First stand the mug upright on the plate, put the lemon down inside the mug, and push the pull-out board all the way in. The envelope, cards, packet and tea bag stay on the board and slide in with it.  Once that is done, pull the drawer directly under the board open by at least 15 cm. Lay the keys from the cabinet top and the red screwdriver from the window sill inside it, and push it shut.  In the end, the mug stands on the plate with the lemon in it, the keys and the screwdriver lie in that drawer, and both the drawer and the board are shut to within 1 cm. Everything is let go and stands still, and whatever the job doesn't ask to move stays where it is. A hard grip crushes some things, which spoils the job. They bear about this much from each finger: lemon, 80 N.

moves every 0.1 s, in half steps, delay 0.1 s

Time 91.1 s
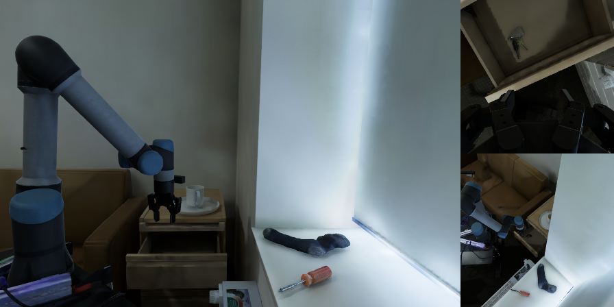C507 R439601521500600500593500463059

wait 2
R514498500500502500500
R551494500500506500500
R604486494500514500500
R661478482500520500500
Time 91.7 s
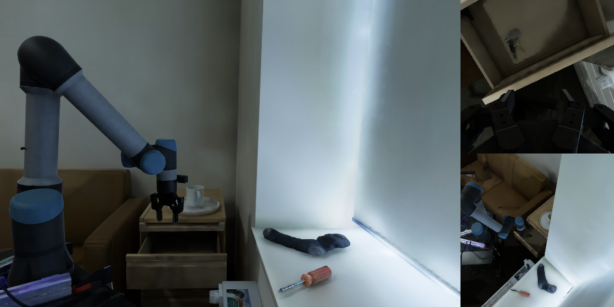C507 R447600521500600500592500460059

R707474459500526500500
R739472431500530500500
R761474396500534500500
R768476359500534500500
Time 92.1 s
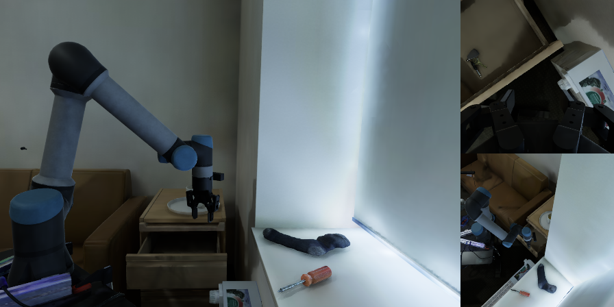C507 R488595510500600500583500444059

R671488397500522502500
R665490375500522502500
R672492342500526502500
R653492357500524500500
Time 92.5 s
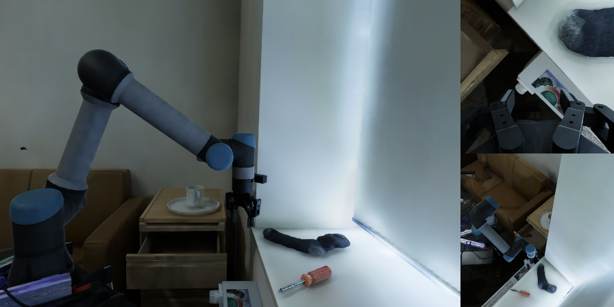C507 R523592485500600500572500431059

R628498350500522500500
R621498328500522500500
R648498272500528500500
R608502298500524500500
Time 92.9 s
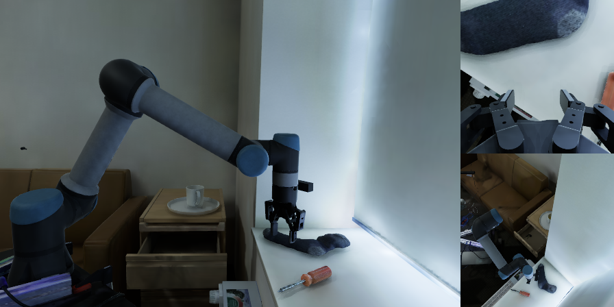C507 R547591453500600500561500420059

R572504343500520500500
R539506401500512502500
R517506456
R506506489
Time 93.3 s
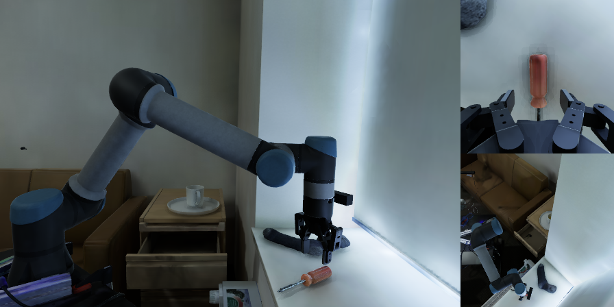C507 R557591432500600500553500415059

R502504498
R502504498
R500504500
R500504500
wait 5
R500512500
R500524502
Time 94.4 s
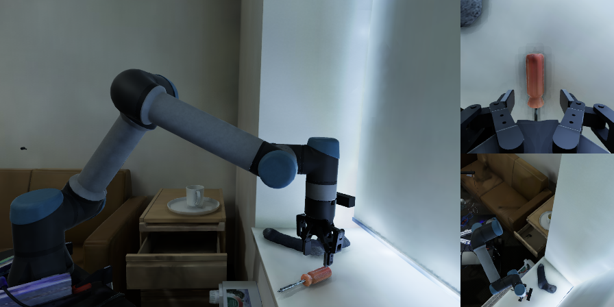C507 R557591432499600500553500415059

R497534504
R495536505500498500500
R495526505
R497526506
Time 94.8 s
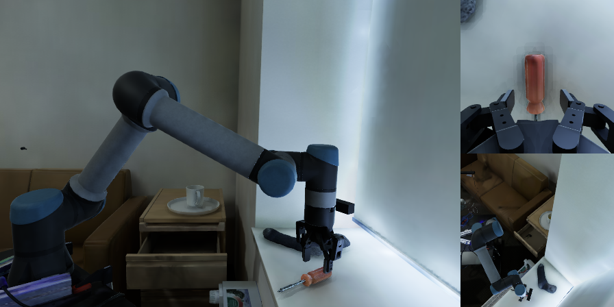C507 R557597432500600500554500416059

R497528504
R497538504
R497538504
R497528504
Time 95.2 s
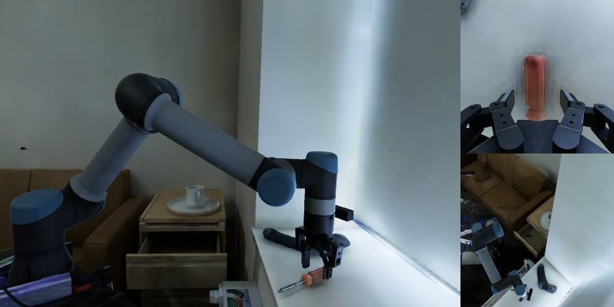C507 R557602432500600500554500416059

R497514504500500500460
R495504503500500500460
R495504503500500500460
R497502504500500500460
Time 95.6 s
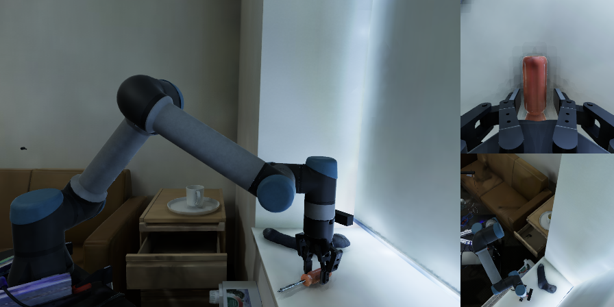C507 R557604432500600500554500416029

R499500504500500500472
R497500504500500500472
R497500504500500500472
hold
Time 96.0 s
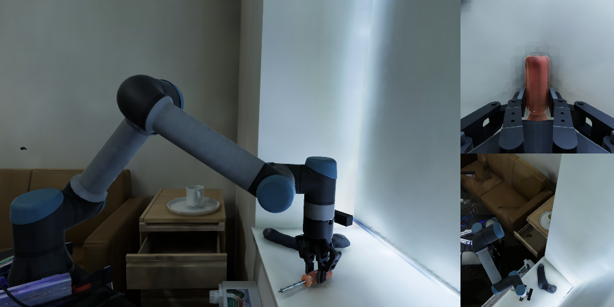C507 R557604432500600500554500416028

hold
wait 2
R498476502
R498452502
R478422499500512500490
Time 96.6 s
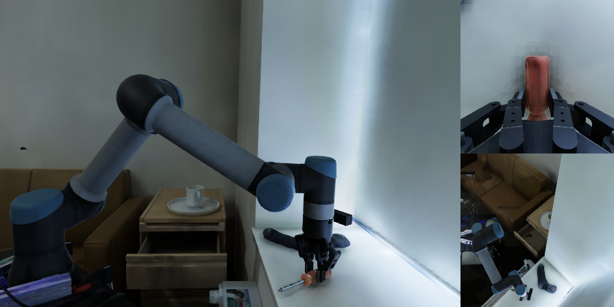C507 R556601432499600500554500416028

R458406494500522500490
R439400491500532498490
R435402488500534498490
R441418489500532498490
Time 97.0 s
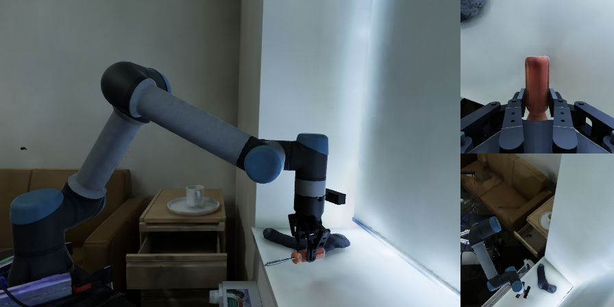C507 R547585432499600500539500408028

R451430491500526500490
R475460492500514500490
R491480495500506498490
R501496494
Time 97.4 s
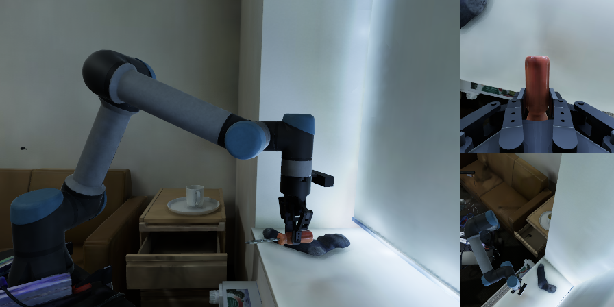C507 R541577431499600500529501404028

R501496496
R501494494
R501494496
R501496496
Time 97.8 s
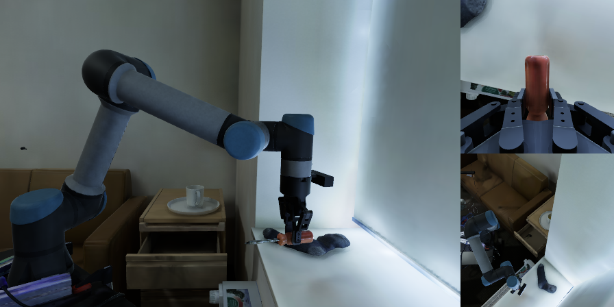C507 R541577431500600500529500404028

R502496498
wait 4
R496502512
R489510547500502500490
R473522599500504500490
R453536651500508500490
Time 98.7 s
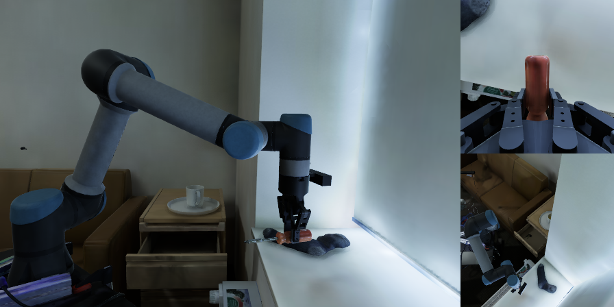C507 R539578437500600500527500404028

R427546689500510500490
R401554714500512502490
R373558725500512502490
R347560724500512500490
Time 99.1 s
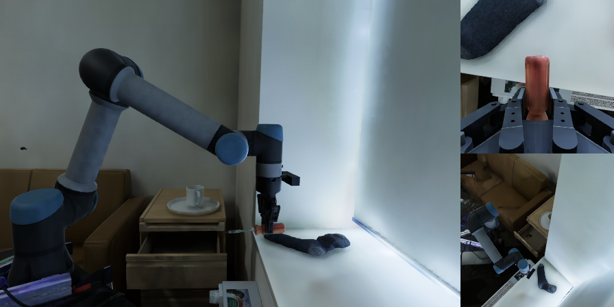C507 R523587474500600500520500402028

R322560710498512500490
R308558687498512500490
R300556660500512502490
R302552630500512500490
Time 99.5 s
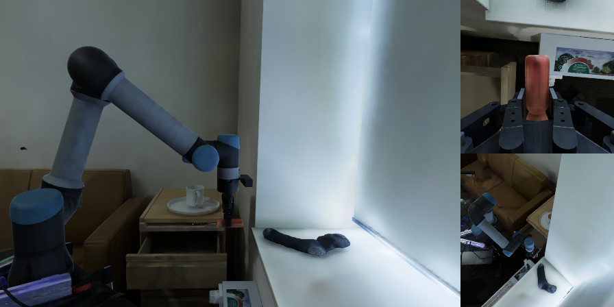C507 R490597509500600500512500401028

R317546600500512500490
R344536571500510500490
R378528546500506500490
R423516527
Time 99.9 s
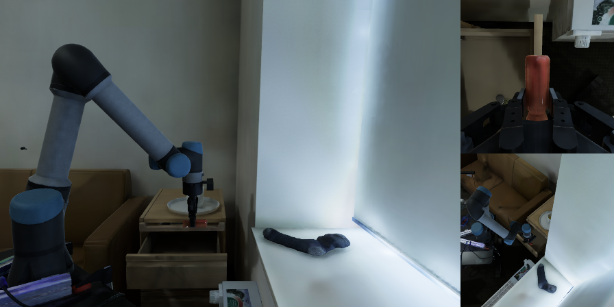C507 R461604524500600500506500400028

R464510511
R490502502
R496502499
R496502501
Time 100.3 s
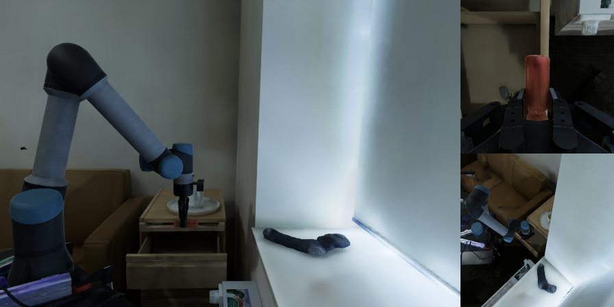C507 R456605525500600500506500400028

R496504499
R496502499
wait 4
R505510507
R523534524
R544570545
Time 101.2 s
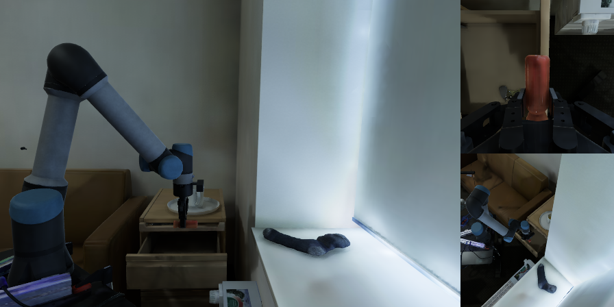C507 R457607526500600500506500400028

R559608564
R562640574
R555664575
R544674569
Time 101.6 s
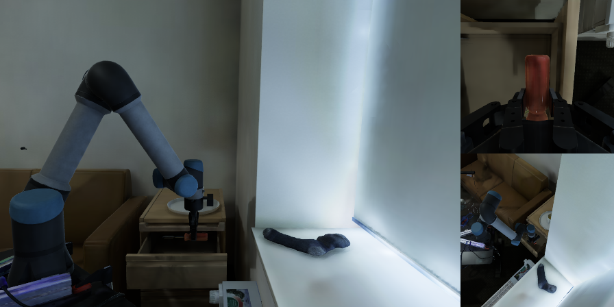C507 R468630538500600500506500400028

R530668557
R516640543
R506594527
R502544512
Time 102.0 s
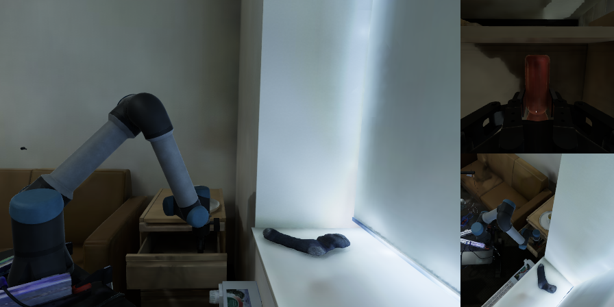C507 R471656547500600500506500400028

R501512504
hold
hold
hold
R502500500500502500514
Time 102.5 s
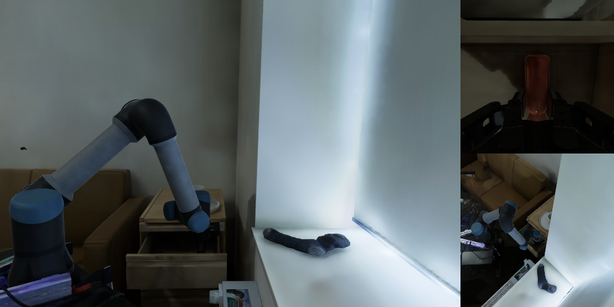C507 R471657547500600500506500400028

R502500500500502500512
R500500500500500500512
R500500500500500500506
hold
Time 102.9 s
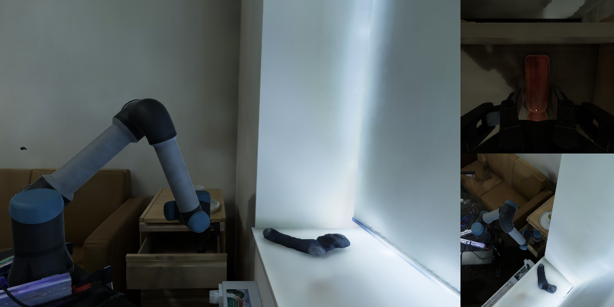C507 R472657548500600500506500400040

hold
hold
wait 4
R500480498
R500458498
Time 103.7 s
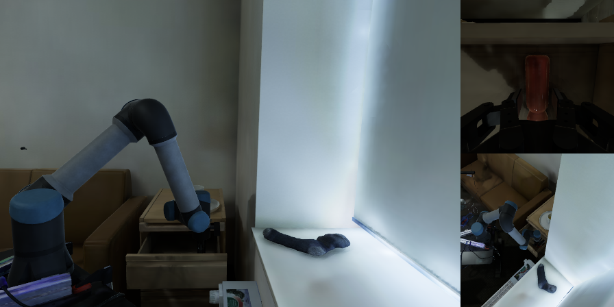C507 R472657547500600500505500400039

R500424500
R500406500
R502390500
R502388500
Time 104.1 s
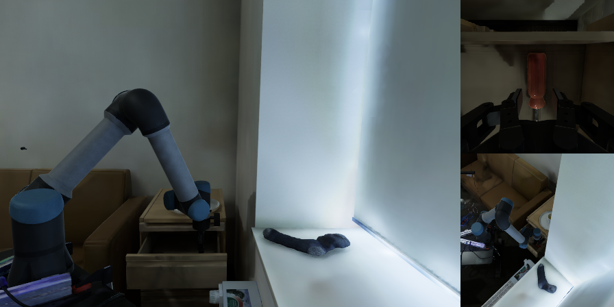C507 R471642547500600500505500400039

R497390491506500501500
R493396481510500500500
R490418470516500500500
R491436468518500501500
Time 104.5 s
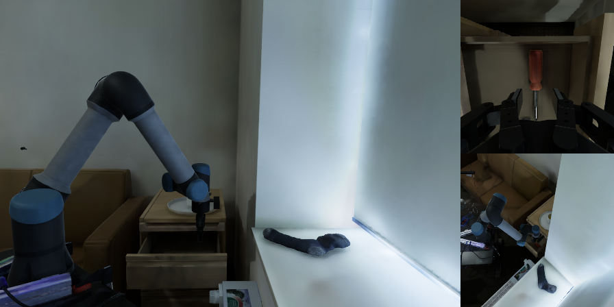C507 R470624545500600505505505400039

R493466479512500500500
R498484490
hold
hold
